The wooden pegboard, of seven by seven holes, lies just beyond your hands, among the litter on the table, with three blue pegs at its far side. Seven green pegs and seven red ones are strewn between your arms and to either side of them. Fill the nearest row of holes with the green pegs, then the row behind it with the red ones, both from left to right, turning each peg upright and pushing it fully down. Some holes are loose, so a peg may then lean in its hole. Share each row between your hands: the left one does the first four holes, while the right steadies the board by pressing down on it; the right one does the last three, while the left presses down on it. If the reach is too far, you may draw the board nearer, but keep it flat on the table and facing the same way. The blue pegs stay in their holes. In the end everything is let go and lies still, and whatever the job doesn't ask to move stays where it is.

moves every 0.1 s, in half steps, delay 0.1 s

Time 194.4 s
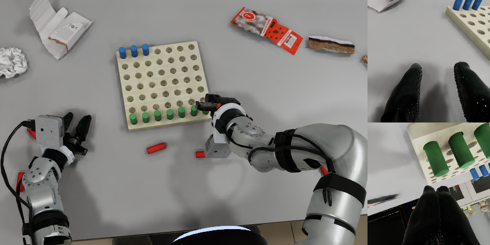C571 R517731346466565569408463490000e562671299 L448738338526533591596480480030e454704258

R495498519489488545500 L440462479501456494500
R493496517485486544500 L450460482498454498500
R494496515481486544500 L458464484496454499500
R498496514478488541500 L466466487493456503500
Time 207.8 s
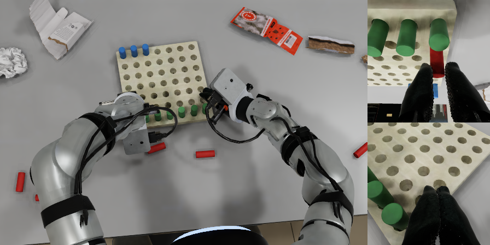C571 R514739352430550551558499581000e561690292 L478735343491589546402500481012e463664292

R501512492 L499512494514500504490
R501512492 L499508496506502501490
R501512492 L499506496
R503512492 L499506496
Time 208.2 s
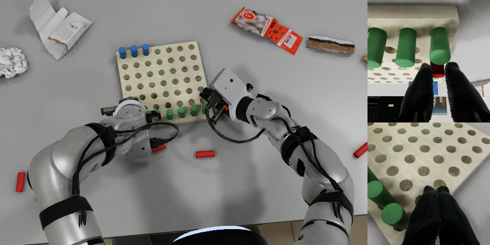C571 R514739352430550551558499581000e561690292 L478736342490585552402500481012e462665291

R503512492 L499506496
R501512492 L497506493
R501512492 L499504496
R503512492 L499502496
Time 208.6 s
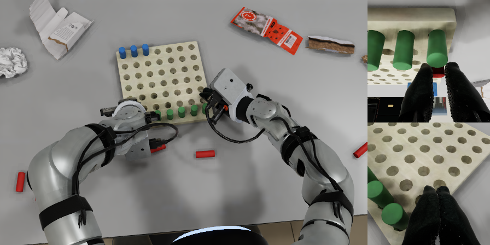C571 R514739352430550551558499581000e561690292 L477736342490585552402499481012e461666291

R503512492
R501512492
R501512492
R501512492
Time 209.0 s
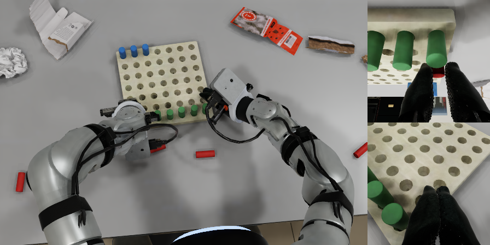C571 R514739352430550551558499581000e561690292 L477736342490585552402499482012e461666291

R501512492 L500500500500500502514
R501512492 L500498500500500500506
R501512492 L500490500
R503512492 L502478502
R501512492 L503466507
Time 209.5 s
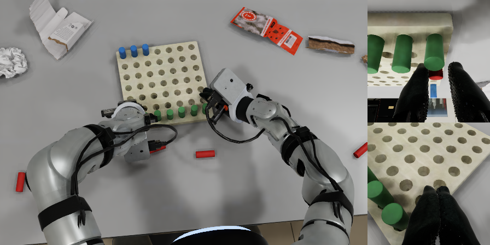C571 R514739352430550551558499581000e561690292 L477736341490585551402499482018e461665291

R501512492 L505458507
R503512492 L500460502507496493500
R501512492 L494466497512490488500
R501512492 L489476490522484477500
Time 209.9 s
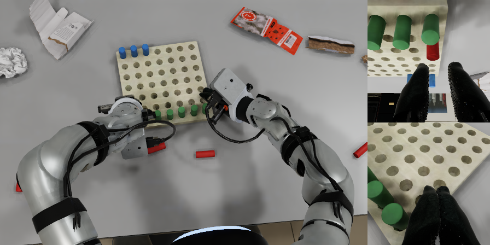C571 R514739352430550551558499581000e561690292 L476731341490585552402500481018e458662290

R503512492 L489482490528482472500
R503512492 L491488491529480466513
R501512492 L499488496530482462513
R501512492 L500486498530480462508
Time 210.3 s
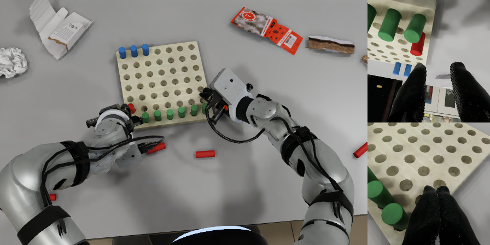C571 R514739352430550551558499581000e561690292 L472730338495579561407518469026e450663285

R501512492 L498486500528480462500
R503512492 L500484500526480459500
R501512492 L496484499526478459500
R503512492 L496484497523478457500
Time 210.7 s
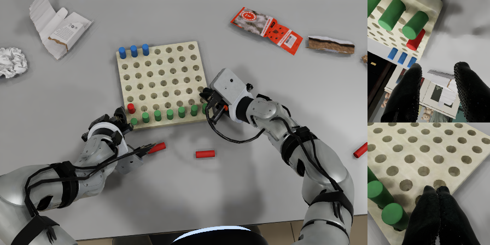C571 R514739352430550551558499581000e561690292 L470730336503570571418542462030e445669279

R501512492 L494484497521476457500
R501512492 L492484497519476456500
R501512492 L494486497519476456500
R503512492 L492486497517476456500
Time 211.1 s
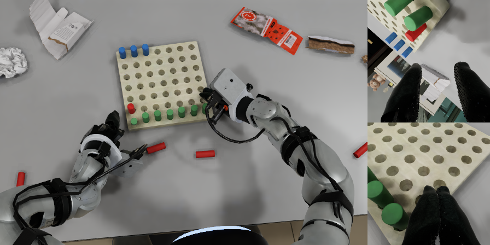C571 R514739352430550551558499581000e561690292 L468730333509562578437564456030e441674273

R503512492 L493486495515476456500
R501512492 L491484495513476455500
R501512492 L491486495511476455500
R501512492 L491486495509474455500
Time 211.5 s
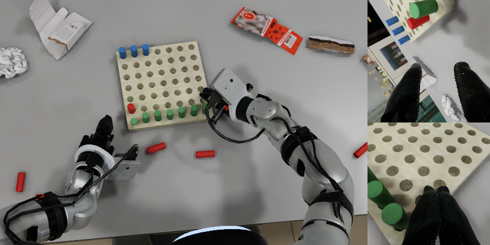C571 R514739352430550551558499581000e561690292 L465730331511555583461579453030e439678267

R503512492 L493488493509474455500
R503512492 L491488493506474456500
R501512492 L491488491506474456500
R501512492 L489488490506474456500
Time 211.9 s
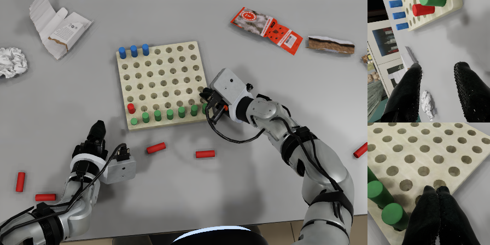C571 R514739352430550551558499581000e561690292 L463730328511550586490587451030e437681262

R503512492 L491490491504472456500
R501512492 L489488490504472458500
R501512492 L489488490504472458500
R503512492 L488490488502470458500
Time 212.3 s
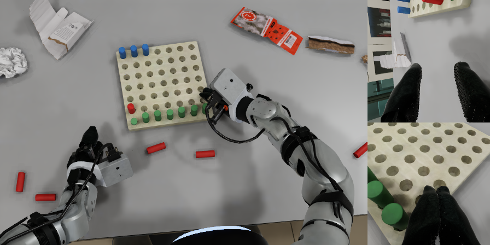C571 R514739352430550551558499581000e561690292 L461730326508547588519586452030e436683257

R503512492 L488490488502470458500
R501512492 L488490488502470458500
R503512492 L488492486502468460500
R501512492 L488492486502468462500
